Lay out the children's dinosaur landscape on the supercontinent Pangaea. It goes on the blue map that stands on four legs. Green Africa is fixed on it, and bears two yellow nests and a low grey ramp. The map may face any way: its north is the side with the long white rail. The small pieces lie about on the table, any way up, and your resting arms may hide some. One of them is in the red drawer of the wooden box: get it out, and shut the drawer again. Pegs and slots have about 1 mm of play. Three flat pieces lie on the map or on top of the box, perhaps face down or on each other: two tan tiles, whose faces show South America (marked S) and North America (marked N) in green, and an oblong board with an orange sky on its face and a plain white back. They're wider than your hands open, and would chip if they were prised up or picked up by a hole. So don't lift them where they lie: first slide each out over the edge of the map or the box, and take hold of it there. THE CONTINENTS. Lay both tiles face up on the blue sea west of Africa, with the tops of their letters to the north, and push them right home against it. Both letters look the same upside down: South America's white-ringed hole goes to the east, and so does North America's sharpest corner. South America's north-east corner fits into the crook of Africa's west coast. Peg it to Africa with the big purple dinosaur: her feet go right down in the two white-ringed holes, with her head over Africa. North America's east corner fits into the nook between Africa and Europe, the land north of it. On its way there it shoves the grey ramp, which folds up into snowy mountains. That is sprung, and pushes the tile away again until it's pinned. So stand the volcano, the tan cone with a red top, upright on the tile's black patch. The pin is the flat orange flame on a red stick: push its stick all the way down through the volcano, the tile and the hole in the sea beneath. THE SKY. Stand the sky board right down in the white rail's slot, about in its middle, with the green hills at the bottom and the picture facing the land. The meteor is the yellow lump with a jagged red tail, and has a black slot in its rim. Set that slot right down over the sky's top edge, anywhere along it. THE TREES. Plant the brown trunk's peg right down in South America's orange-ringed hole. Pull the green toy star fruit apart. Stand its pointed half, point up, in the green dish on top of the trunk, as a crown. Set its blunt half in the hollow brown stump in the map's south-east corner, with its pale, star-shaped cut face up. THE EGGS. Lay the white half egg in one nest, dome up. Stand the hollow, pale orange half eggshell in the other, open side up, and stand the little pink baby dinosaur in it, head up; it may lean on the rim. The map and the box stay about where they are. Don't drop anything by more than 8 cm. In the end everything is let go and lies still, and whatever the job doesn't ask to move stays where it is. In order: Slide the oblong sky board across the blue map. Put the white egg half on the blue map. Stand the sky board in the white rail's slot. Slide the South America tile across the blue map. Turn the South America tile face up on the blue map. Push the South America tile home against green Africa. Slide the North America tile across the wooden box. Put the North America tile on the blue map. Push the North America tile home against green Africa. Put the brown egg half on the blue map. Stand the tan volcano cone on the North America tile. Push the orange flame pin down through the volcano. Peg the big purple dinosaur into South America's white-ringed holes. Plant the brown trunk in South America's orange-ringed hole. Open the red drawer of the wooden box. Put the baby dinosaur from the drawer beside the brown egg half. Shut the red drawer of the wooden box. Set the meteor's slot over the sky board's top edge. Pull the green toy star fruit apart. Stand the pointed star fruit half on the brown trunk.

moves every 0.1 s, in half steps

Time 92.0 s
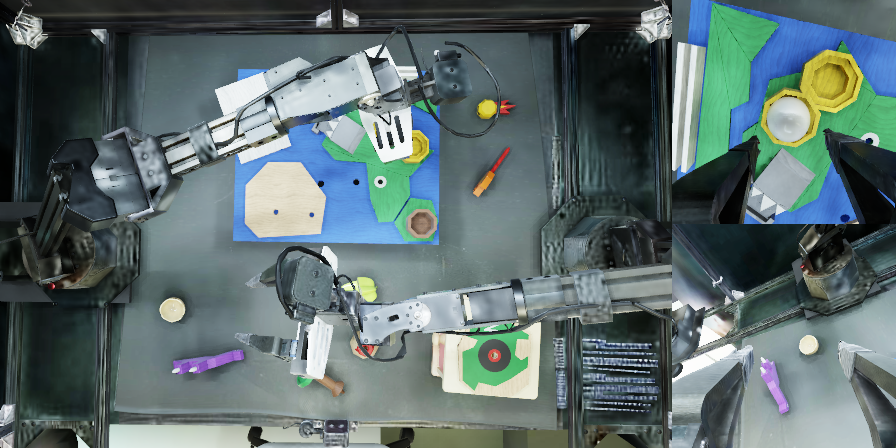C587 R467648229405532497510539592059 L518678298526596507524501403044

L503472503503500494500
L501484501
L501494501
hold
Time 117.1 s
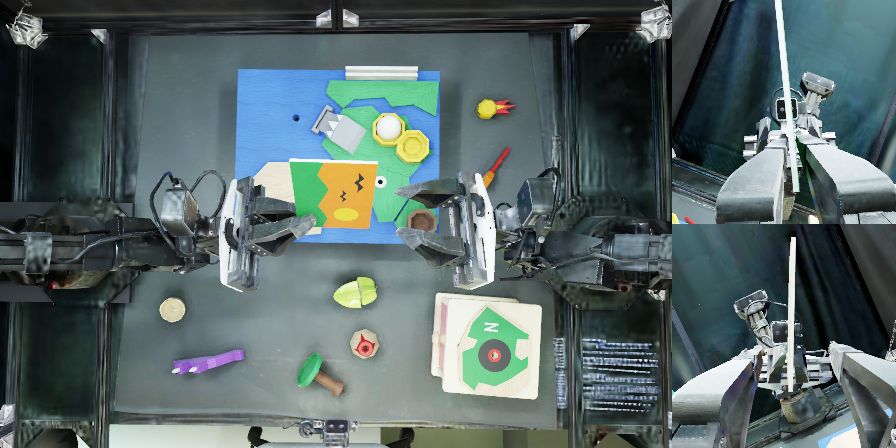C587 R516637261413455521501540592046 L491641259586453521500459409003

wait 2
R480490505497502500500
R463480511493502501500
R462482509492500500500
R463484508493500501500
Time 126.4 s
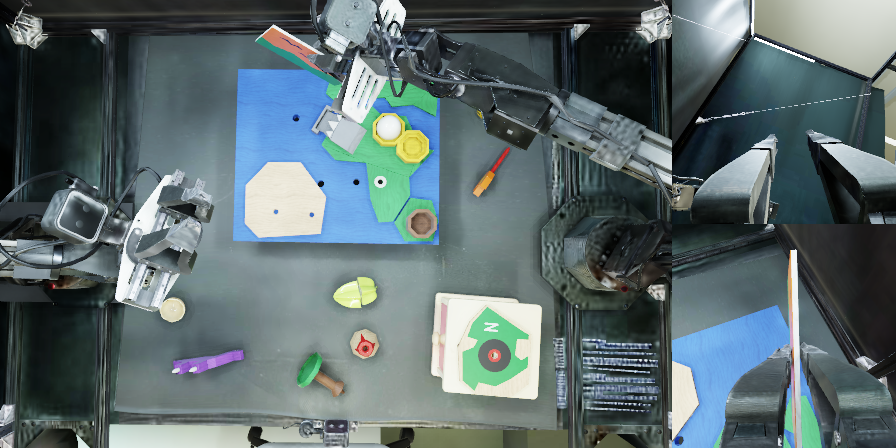C587 R489655317425558532536495593004 L468603258553419524481461410019

R546522547492482460498
R552518545492480463498
R559516538491478465498
R566514533488476464498
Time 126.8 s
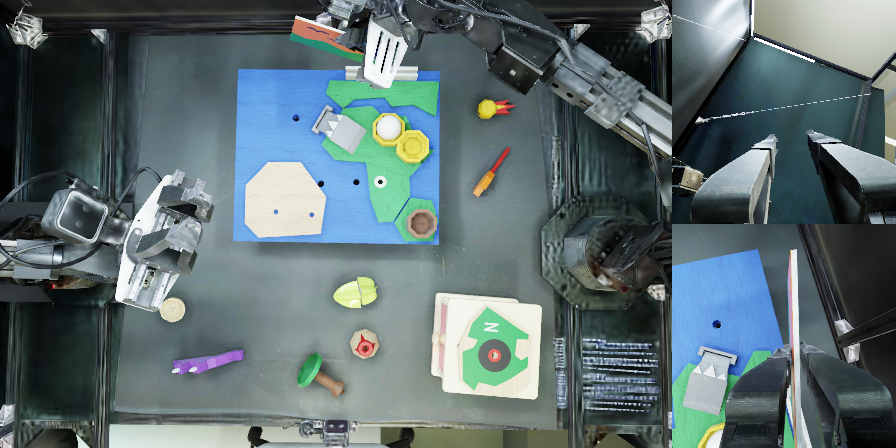C587 R498660325438576520522493597004 L468603258553418524481461410019

R565510526486476469498
R558508519488478476498
R548504512489480483498
R528498506493486490498
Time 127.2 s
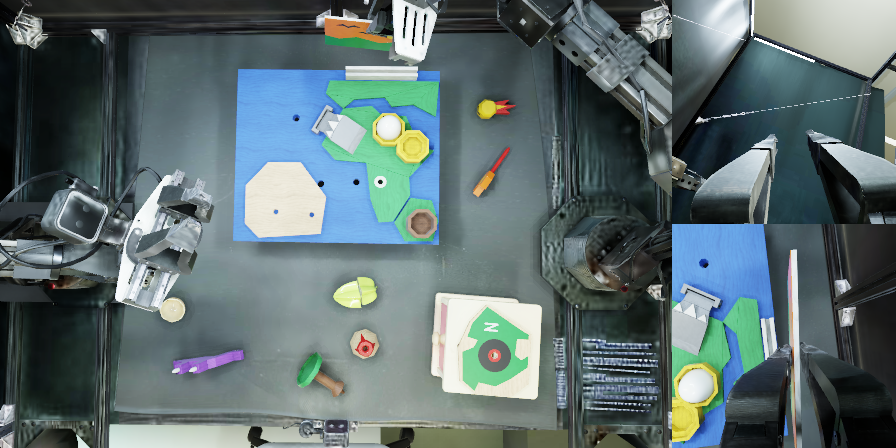C587 R509663329449586507509497600004 L468603258553418524481461410019

R517504500496492496498
R509510497496494499498
R507516496496496499498
R509518497496496499498
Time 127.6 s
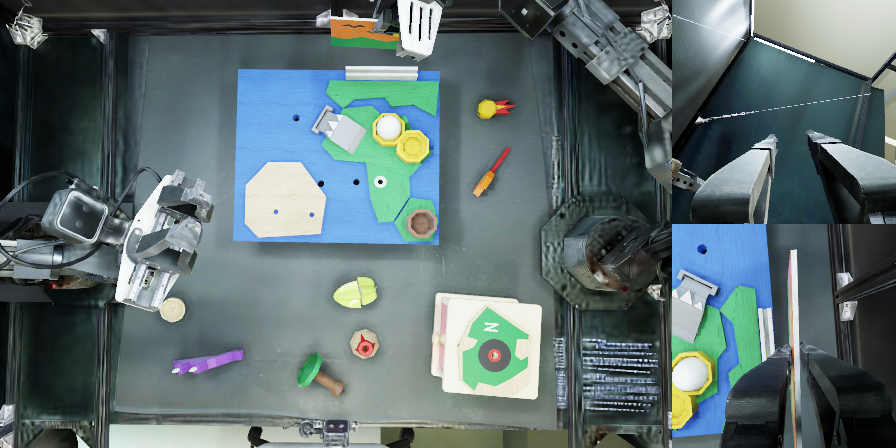C587 R510665329451587504505498600004 L468603258553418524481461410019

R510520496
R511518494496498499498
R511520494494498497498
R509518494494496497498
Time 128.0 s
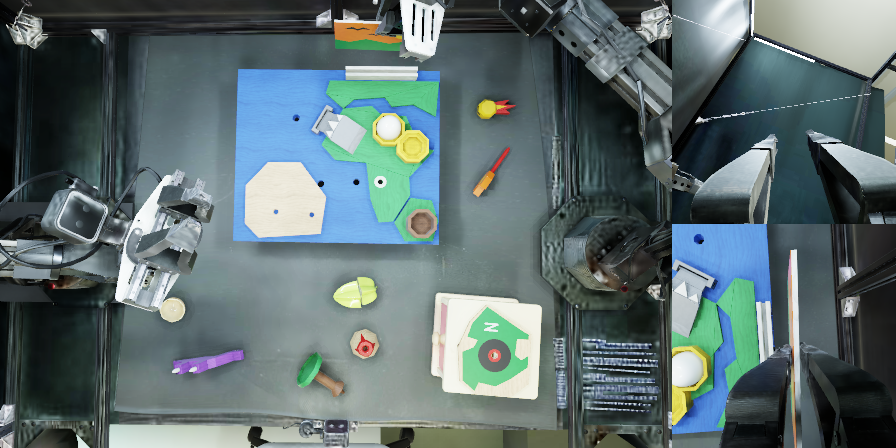C587 R512667330452587503504499600004 L468603258553418524481461410019

R507514493
R504508493
R504506493
R504502493
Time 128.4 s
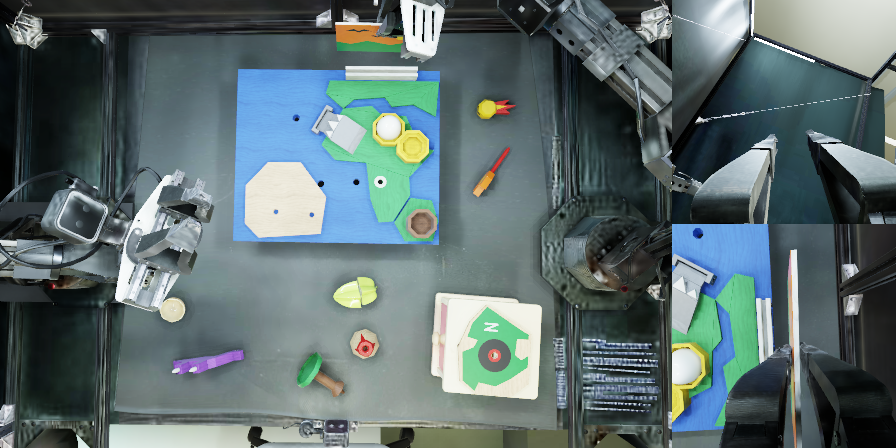C587 R512669330452588502503499600004 L468603258553418524481461410019

R504504493
R503504492
R503502494
R501498496
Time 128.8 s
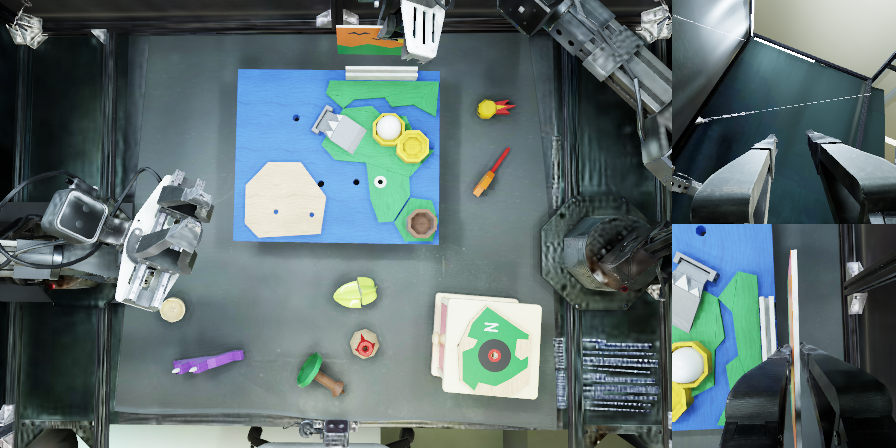C587 R512669329452588501503501600004 L468603258553418524481461410019

R501498499
R500496497
R500494500
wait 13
R502500490
R503502483
R503504477501500499498
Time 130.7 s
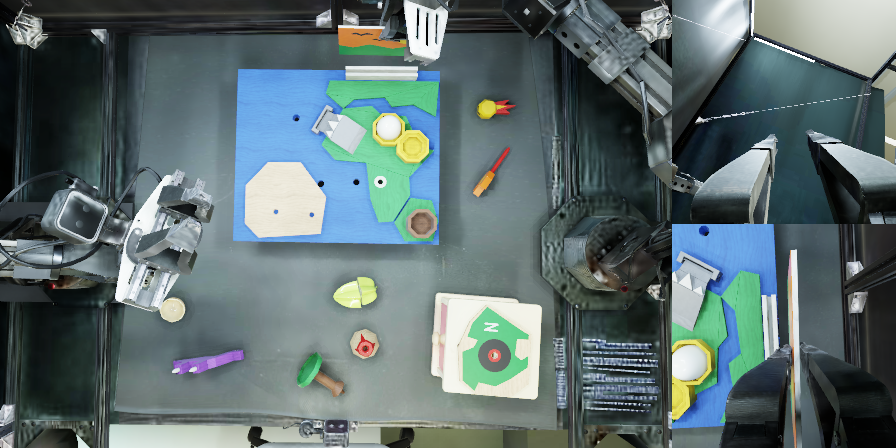C587 R513668328452588501503500600004 L468603258553418524481461410019

R500510480
R500510480
R500510477
R502510476500498497498
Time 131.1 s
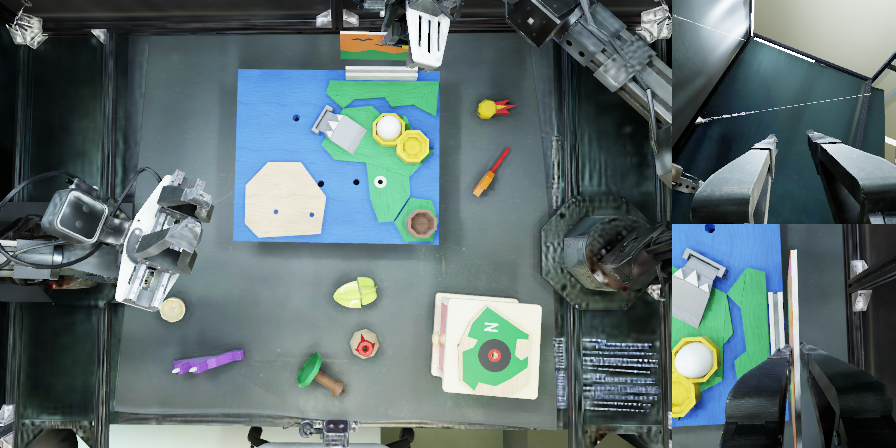C587 R514668326452588502503499600004 L468603258553418524481461410019

R500512475
R499510479
R500510486
R500510492
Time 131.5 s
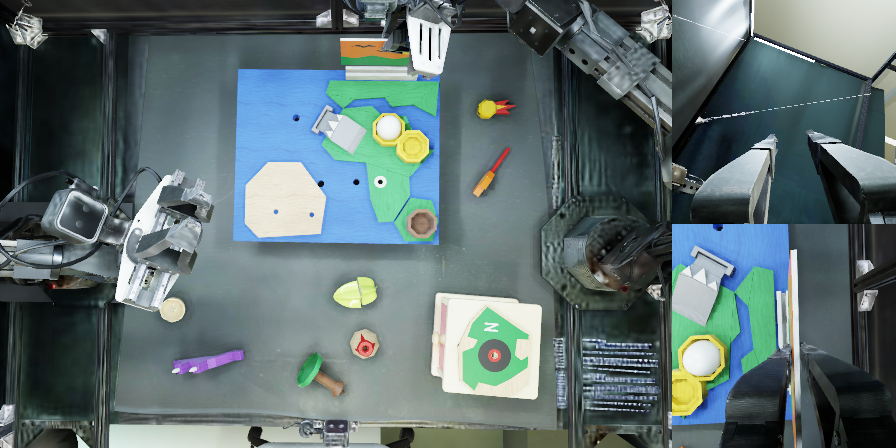C587 R514668324452588502502498600004 L468603258553418524481461410019

R499512493
R499512493
R499512493
R499510493
R499506496
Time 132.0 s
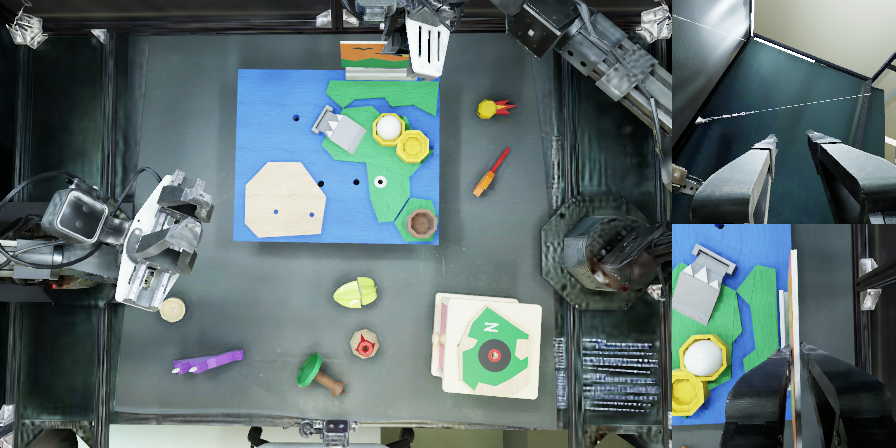C587 R514669323452588502502499600004 L468603258553418524481461410019

R499504499
R500504500
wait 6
R500506497
R500510497497500500498
R500508500
R499504499
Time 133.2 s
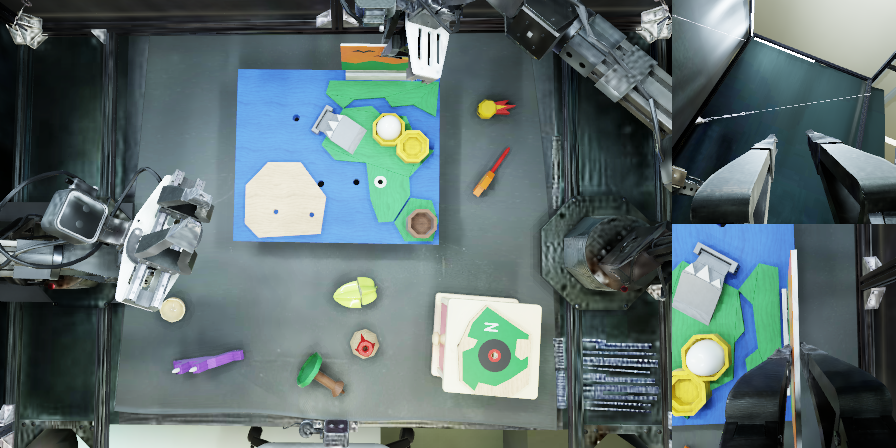C587 R514670323453588501502500600004 L468603258553418524481461410019

R497504500
R499504501
R499504501
R499504501
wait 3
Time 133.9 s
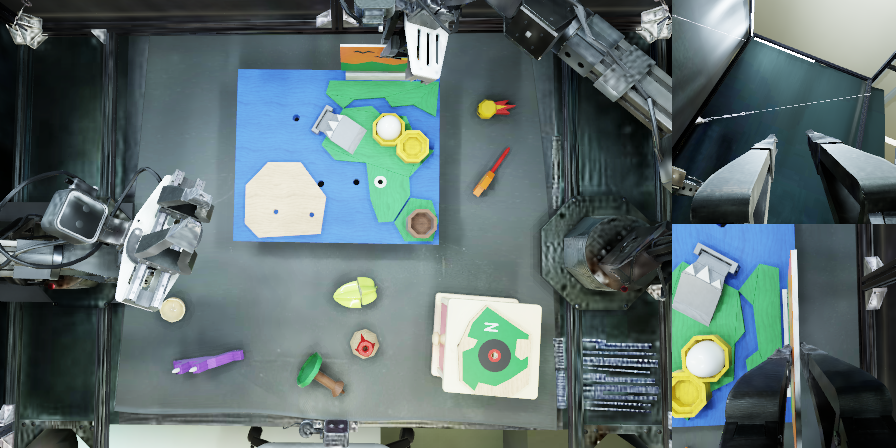C587 R514670323453588501502500600004 L468603258553418524481461410019

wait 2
R500500500
R500502500
R500504500
R500504500
R499506499
R501506499
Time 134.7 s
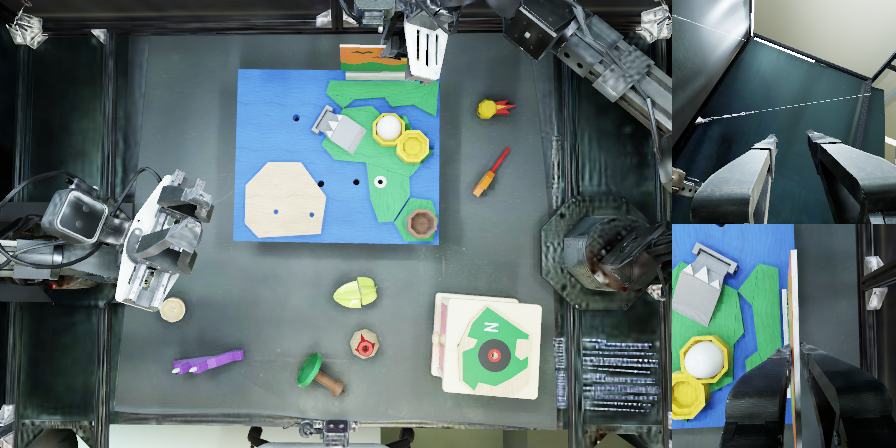C587 R513671323453588501502500600004 L468603258553418524481461410019

R500506500
R500506500
R499508499
R500510500
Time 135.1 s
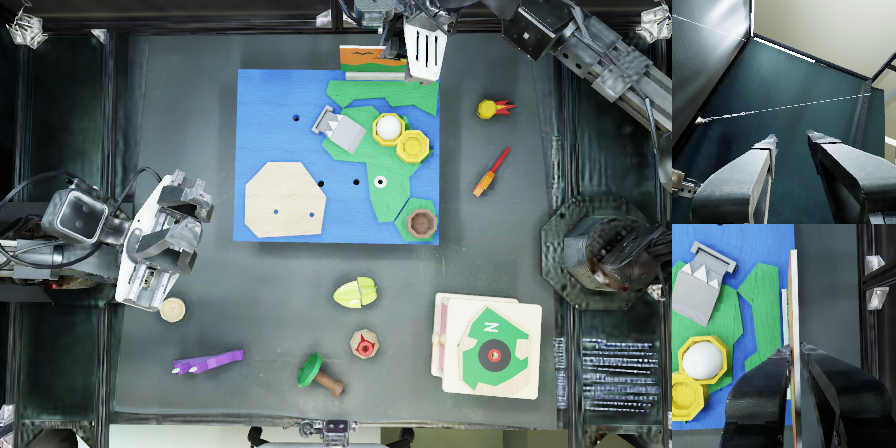C587 R513672323453588501502500600004 L468603258553418524481461410019

R501512499
R501512499
R500500500
R500500500
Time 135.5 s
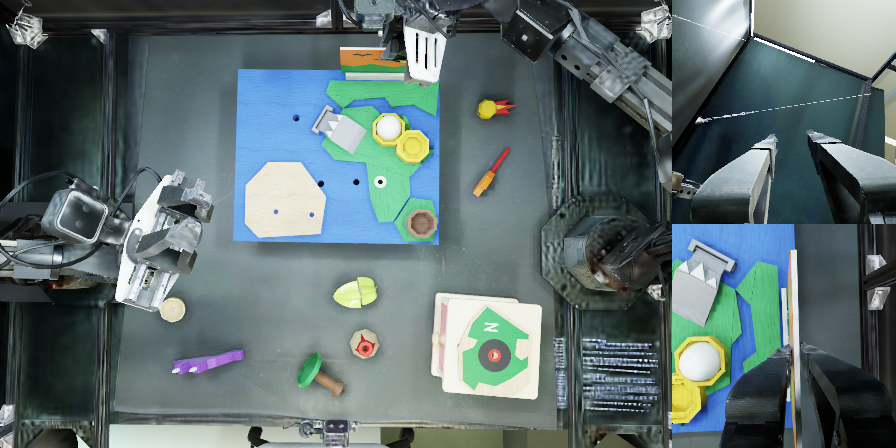C587 R513673323452588501502500600004 L468603258553418524481461410019

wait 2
R500502500
R500506500
R500510500
R500514500
R500514500
R500514500
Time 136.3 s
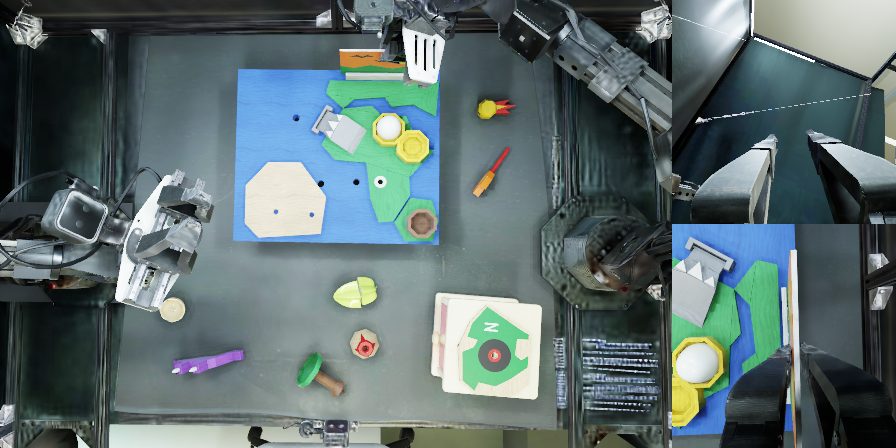C587 R513675323452588501502500600004 L468603258553418524481461410019

R500510500
R500508500
R501506499
R501504499
R501504499
R501504499
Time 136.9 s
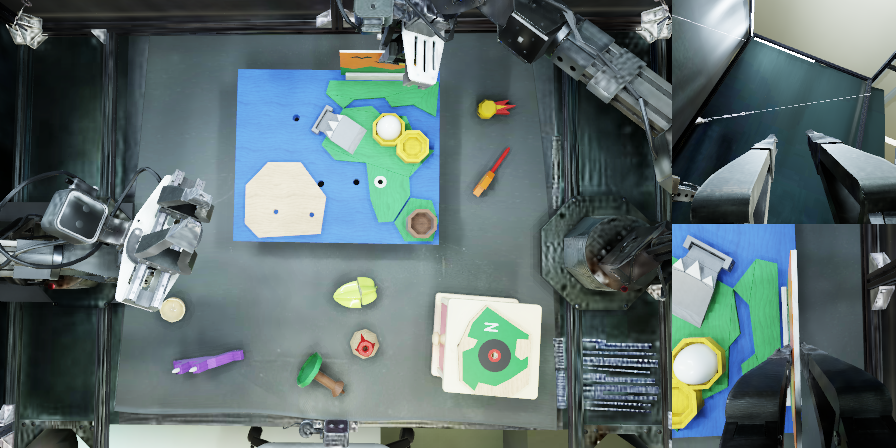C587 R513676323452588501502500600004 L468603258553418524481461410019

hold
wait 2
R500502500500500500514
R500502500500500500513
R500500500500500500510
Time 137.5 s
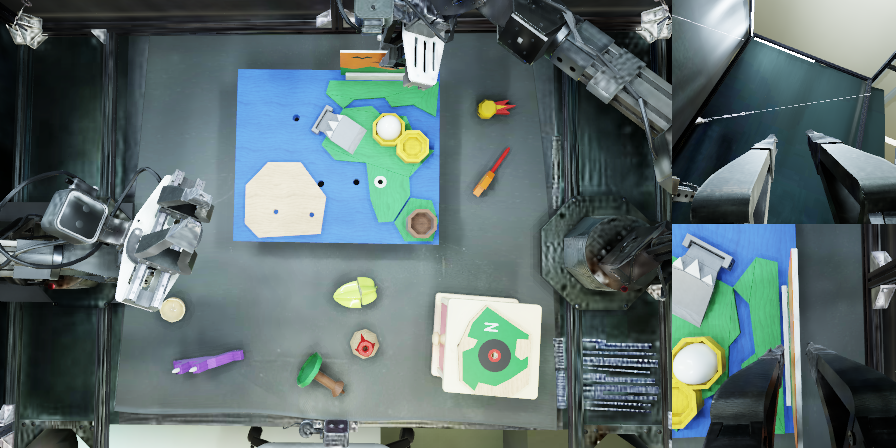C587 R513676323453588501502500600015 L468603258553418524481461410019

hold
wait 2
R506480500
R511462500
R518434502
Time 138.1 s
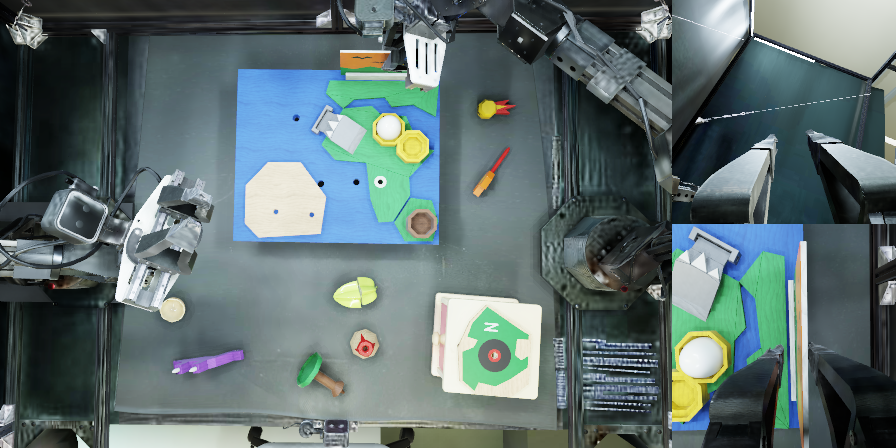C587 R514677322454589499501502600015 L468603258553418524481461410019

R521404507504502504500
R517420512506502506500
R510448510506502506500
R501470507504502504500
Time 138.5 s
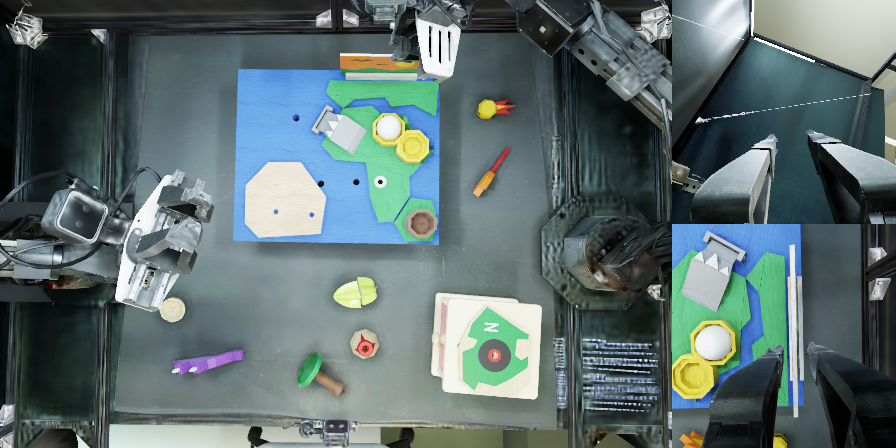C587 R517668322454589498501502600015 L468603258553418524481461410019

R501474507504502504500
R500474508504502504500
R500474508504502504500
R500480506
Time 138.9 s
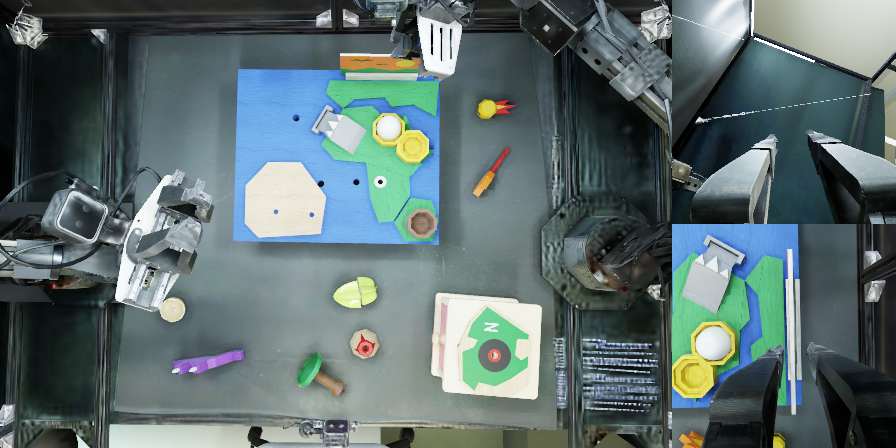C587 R517666322453588500501501600015 L468603258553418524481461410019

R501488504
R500494503
R501496501
hold
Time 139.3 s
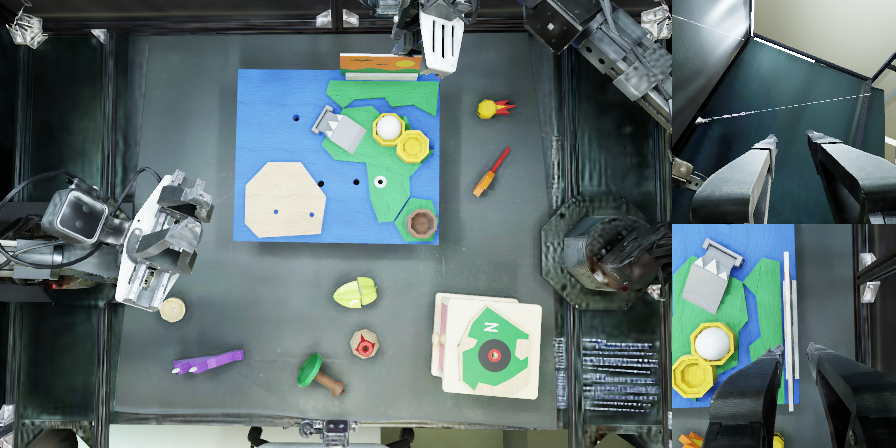C587 R517665323452588500502500600015 L468603258553418524481461410019

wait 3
R493484490499500496500 L494490500500500497500
R486468480497500494500 L489480503499500493500
R472484457494498489500 L486474503499500490500
R458510434489496483500 L486472500499500490500
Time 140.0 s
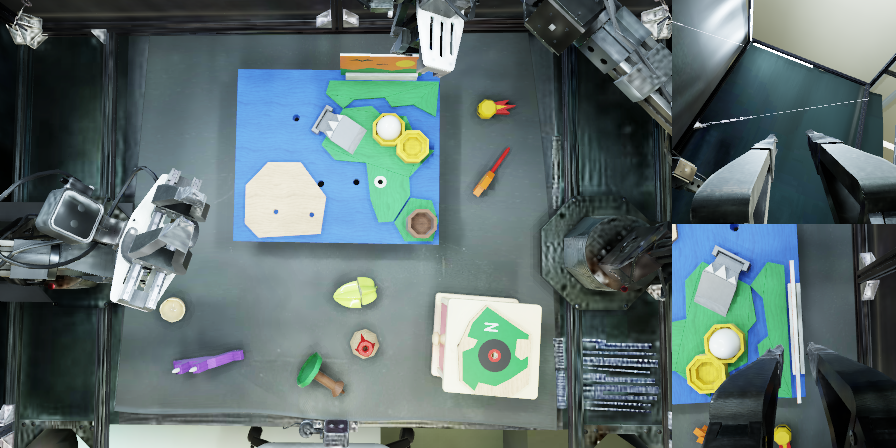C587 R515660319456590500504502600015 L467601258550417524481462410019

R454526430488496481500 L486474500500500492500
R458538429489496480508 L484470501499500490500
R463542430490498479508 L482464501500500489500
R466542430492498477505 L479462501499500487500
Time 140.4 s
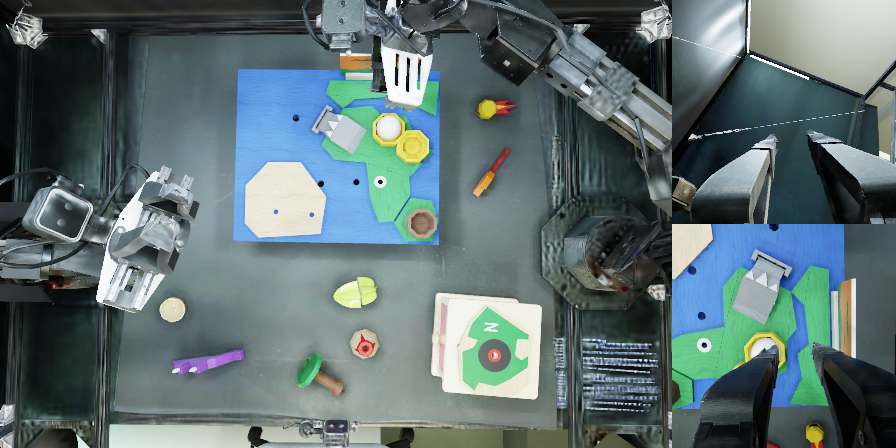C587 R509664308466594494505508600022 L464597258546415525479462410019

R467542426495498477507 L479462501500500486500
R468544425495498477506 L479462501499500487500
R470544426496498479500 L480464500499500487500
R474544425497498477506 L477462500499500487500
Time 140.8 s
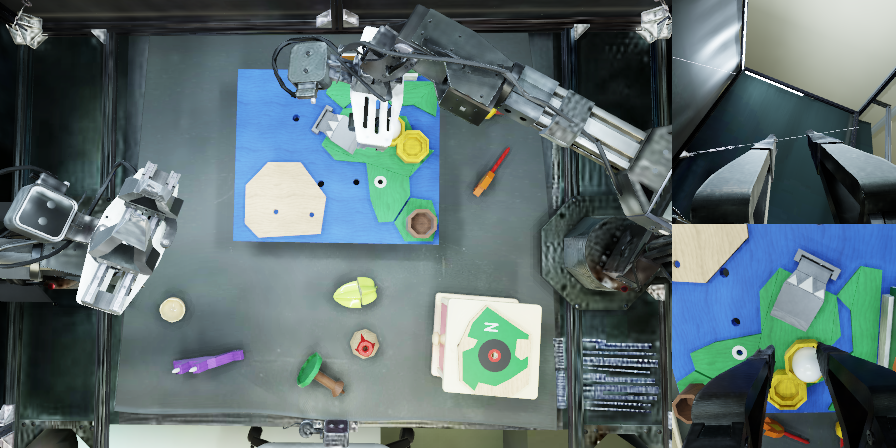C587 R504669297476597492507510599028 L461592258541412525476464410019

R476542423500500477506 L476462501499500487500
R477542425500500477500 L476462501499500487500
R481542423503500477500 L476464501499500487500
R484544423505500479500 L476464501499500487500
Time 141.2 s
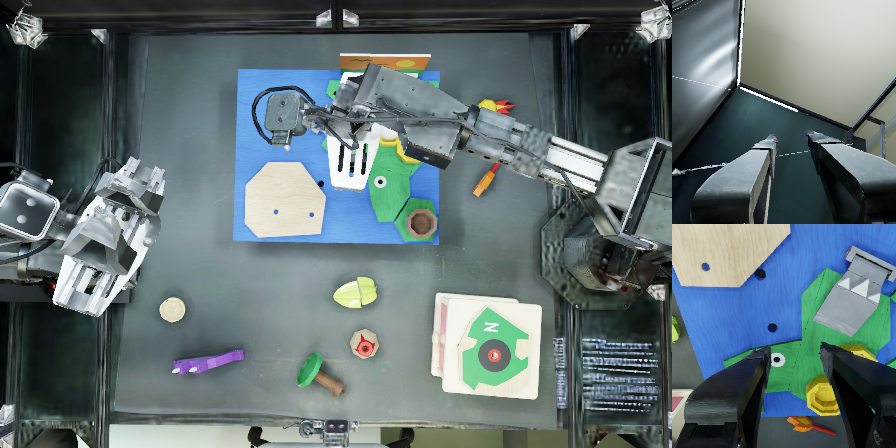C587 R500675283489599493511508599033 L456586259534409526474465410019

R485540425506500480500 L476464501499500487500
R487542426506500480500 L479468501500500489500
R491542433507500482500 L483474500500500492500
R494540442507500485500 L484478501500500492500
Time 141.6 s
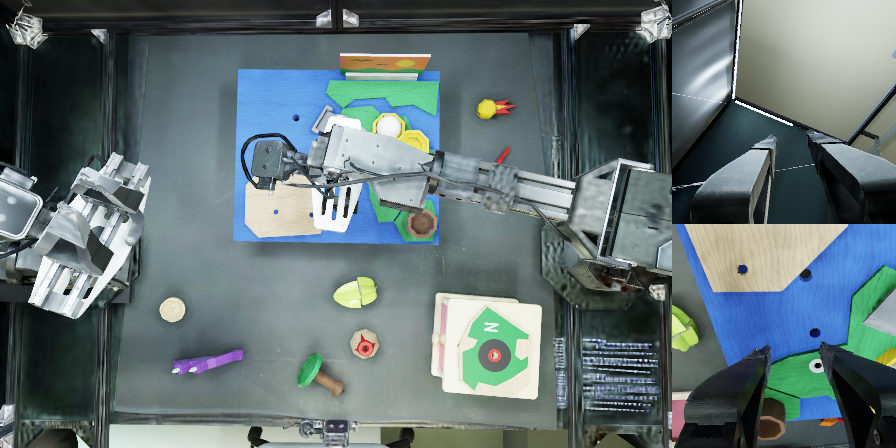C587 R499680272498600496513504599033 L453582259529408526472466410019

R496536450507500487500 L487482498500500494500
R496526467504498490500 L492486500
R497528480504498493500 L493488498499500496500
R499530487503498494500 L494488500
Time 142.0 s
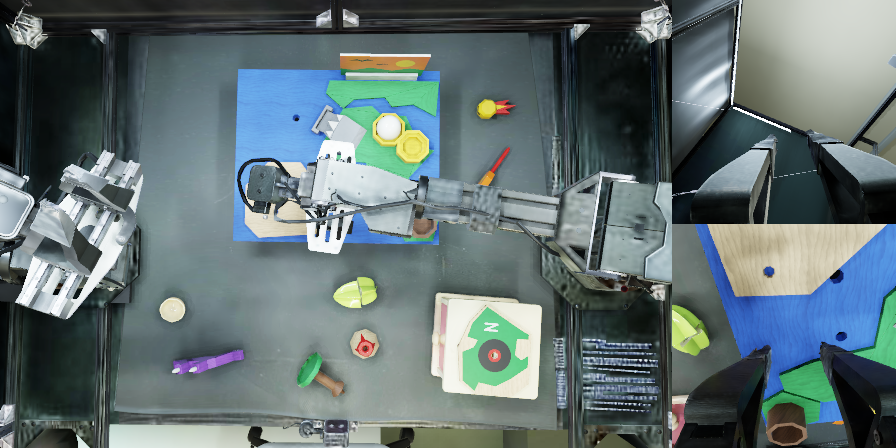C587 R498683266502600499514501599033 L451580259526407526472467410019

R502532487 L492488500500500494500
R503534486502498493500 L494488500
R506536486502498493500 L496488499
R507538485502498493500 L494488500
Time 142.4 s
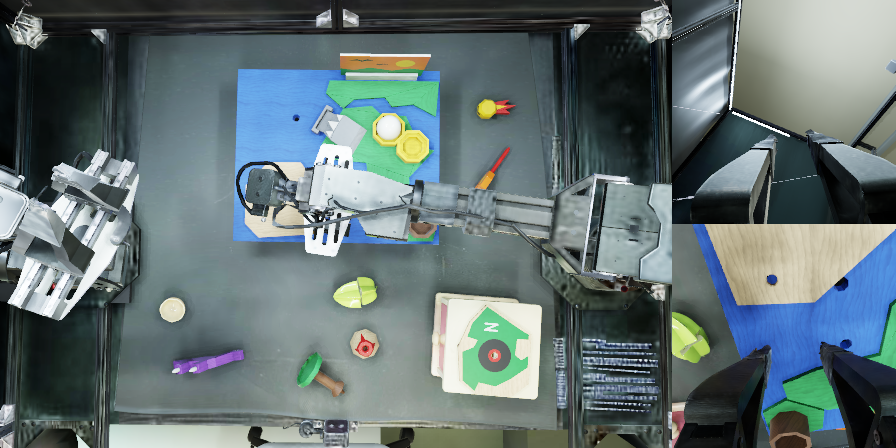C587 R497685265502600500515500599033 L450578259525407526471467410019

R509538486502498493500 L494488500500500497500
R509536486502498493500 L497490500
R509530489502498493500 L499492499
R510524490502496493500 L499494499
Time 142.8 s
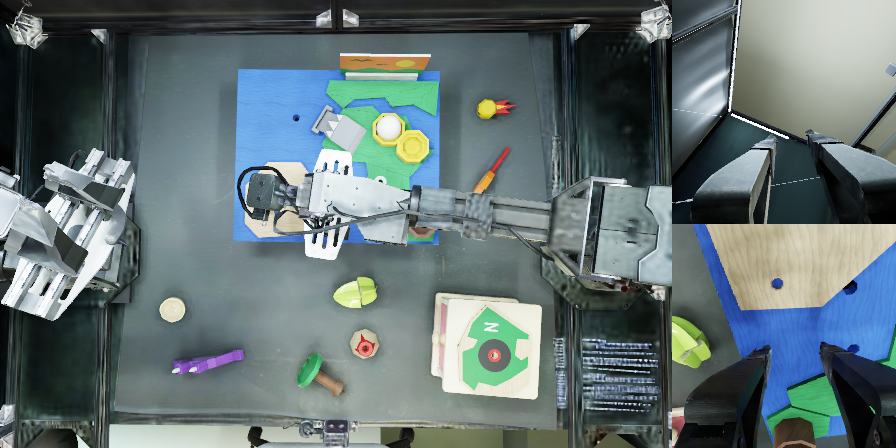C587 R497687264502600500515499599033 L449577259524406526471467410019

R510522493502498493500 L500496500
R509522492500498492500 L501496499
R510522493499498493500 L501496499
R507520493500496494500
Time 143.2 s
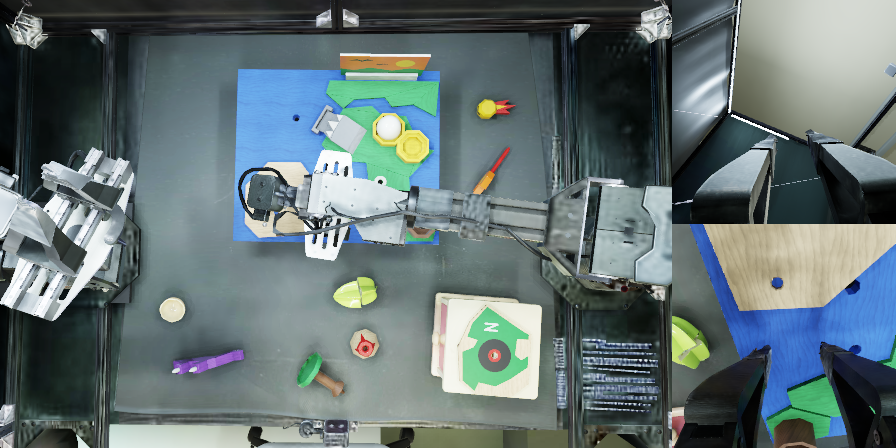C587 R497689264504600500515499599033 L449577259523406526471467410019

R506514494
R504510496
R503504497
R501504501
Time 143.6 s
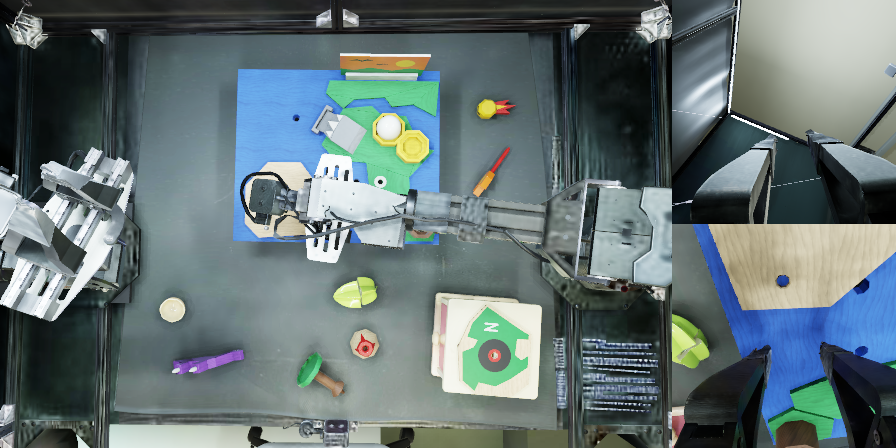C587 R498690263505600500514499599033 L449577259523406526471467410019

hold
hold
hold
hold
R501504499
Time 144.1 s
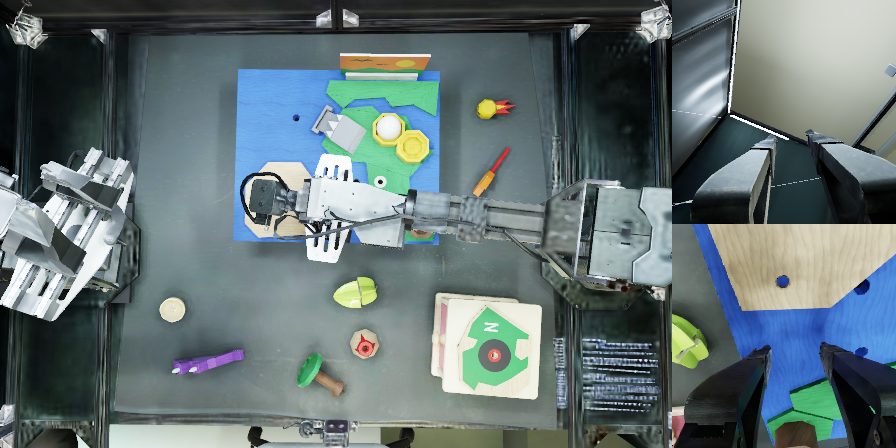C587 R498690263505600500514499599033 L449577259523406526471467410019

R500510497
R499510496
R499512496
R500516494
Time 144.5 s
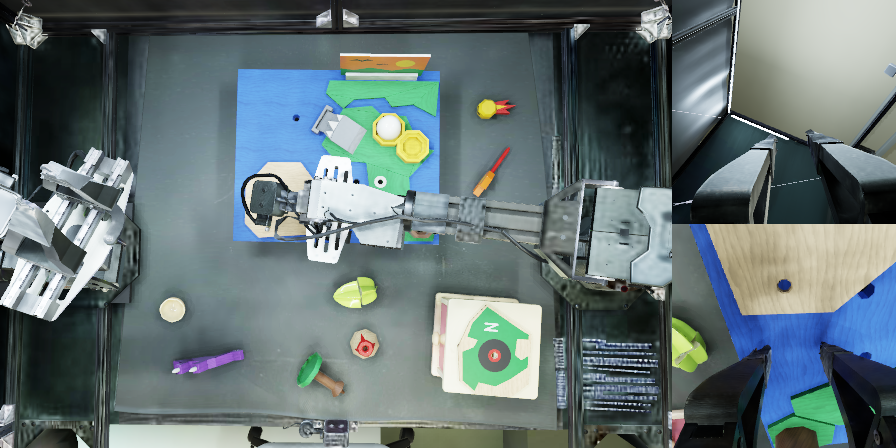C587 R498692263505600501513499599033 L449577259523406526471467410019

R500516494
R500516497
R500514497
R500516497
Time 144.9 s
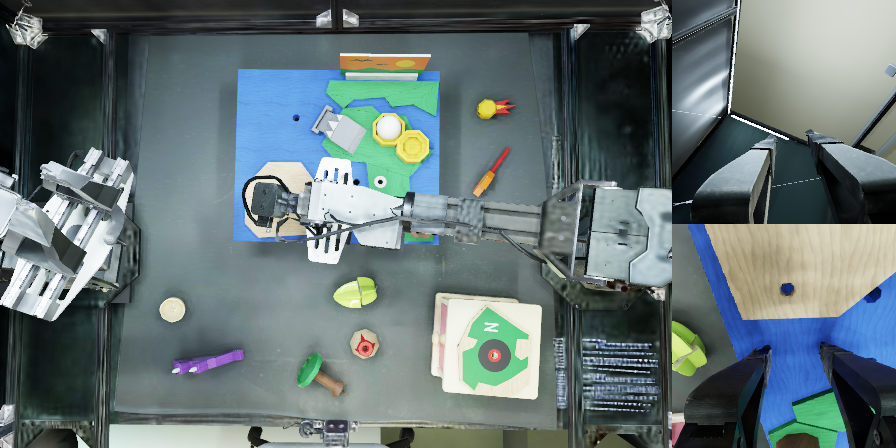C587 R498694263505600501513499599033 L449577259523406526471467410019

R500500500
hold
R500500500
R499498501
R499496501
hold
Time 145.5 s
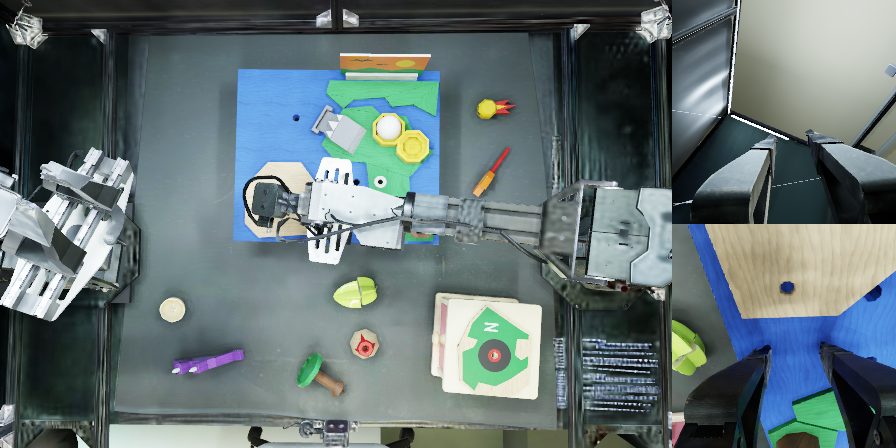C587 R498694263505600500513499599033 L449577259523406526471467410019

R494496503
R490496501
R487496501
R484494504
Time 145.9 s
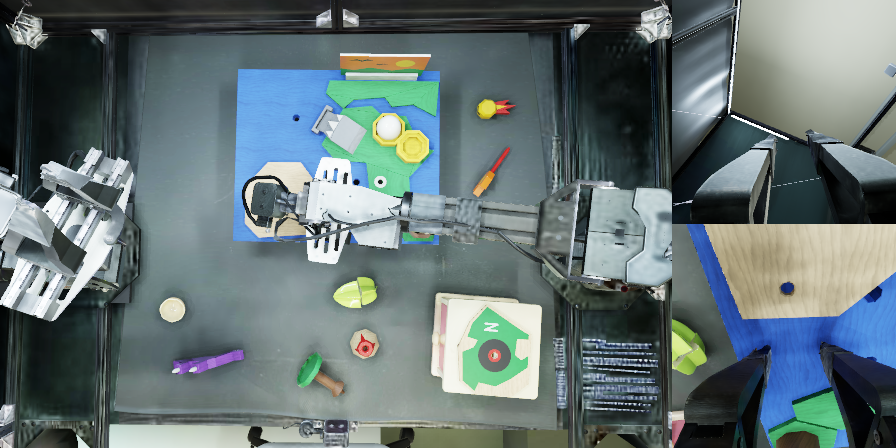C587 R498694263506600500513499599033 L449577259523406526471467410019

R486494503
R489496500
R491496503
R491494503
R491494503
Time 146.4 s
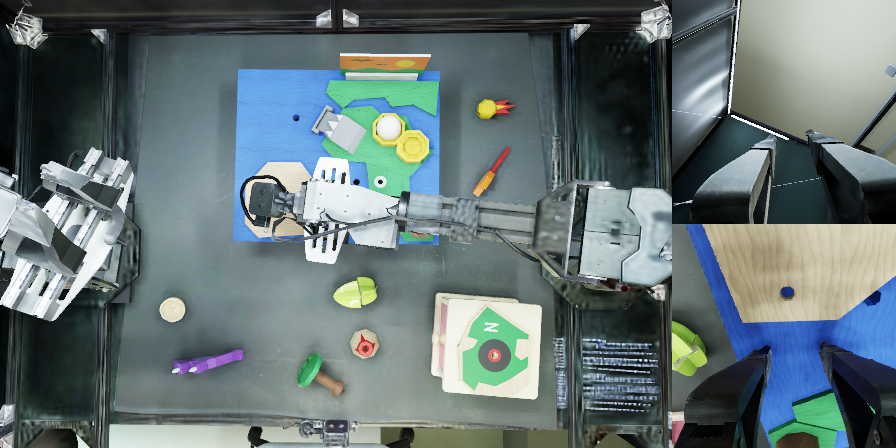C587 R497694263507600500513499599033 L449577259523406526471467410019

R491494503
R492496500
R494496500
R497494500
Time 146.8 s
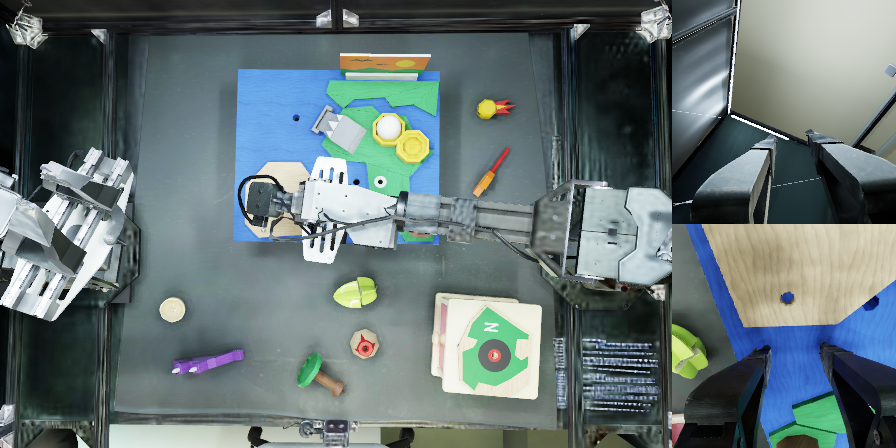C587 R496693263506600500513499599033 L449577259523406526471467410019

hold
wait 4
R496498501
R490498501
R484500501
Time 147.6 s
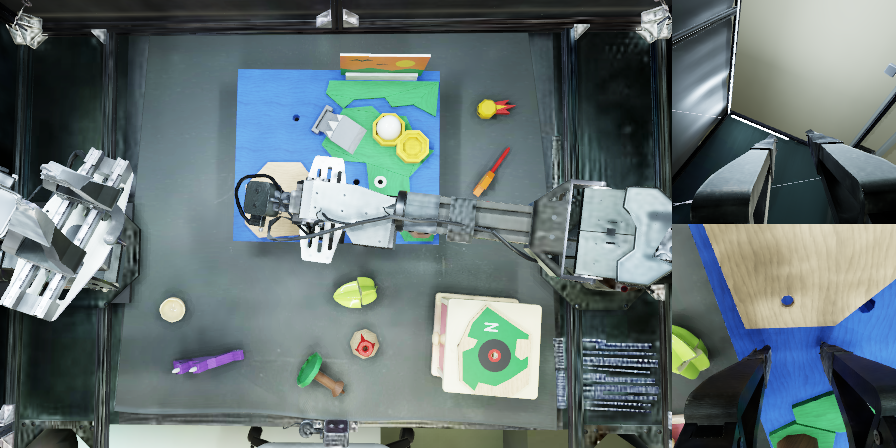C587 R495692263505600501513499599033 L449577259523406526471467410019

R484504501
R484504498500502500500
R484506498500504500500
R486504497499506499500
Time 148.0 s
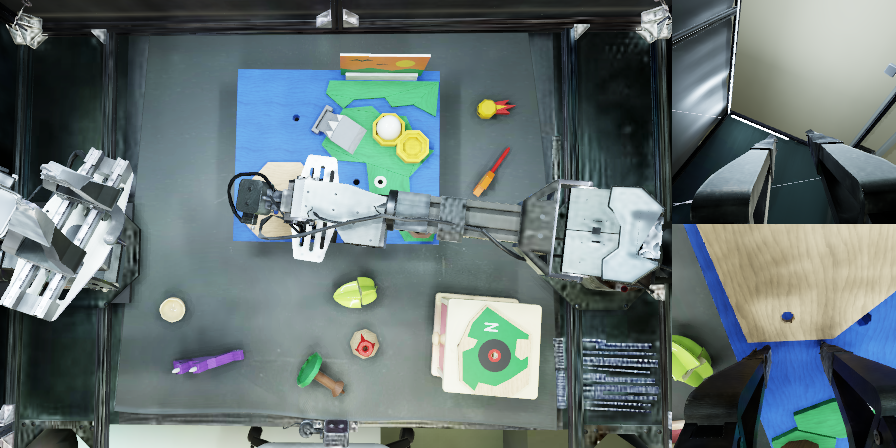C587 R492692263505600501515499599033 L449577259523406526471467410019

R485504496499506499500
R487504496500506500500
R485504496500506500500
R486504494
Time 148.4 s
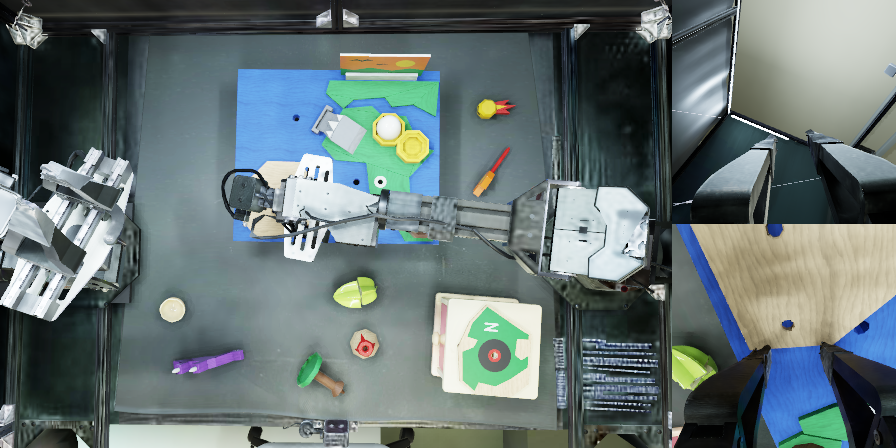C587 R490692264505600501519499598033 L449577259523406526471467410019

R486504494499504499500
R486504494499506499500
R486504494
R486504494500504500500
